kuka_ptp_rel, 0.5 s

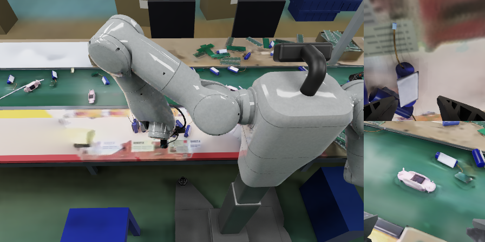R joints -110 -67 139 -113 -2 37 69, 365 -416 148, 77 28 -57, 36 -93 2, 79. L joints 113 38 -35 -140 87 28 -19, 204 337 58, 51 -8 -86, 15 99 0, 33. Camera -407 294 886, 63 -1 -78, -1 -100 0

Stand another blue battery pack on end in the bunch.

L: PTP_REL {A1 1.03, A2 -2.08, A3 -1.59, A4 -0.26, A5 1.13, A6 -0.97, A7 -2.70}
L: GRIP(33.8)
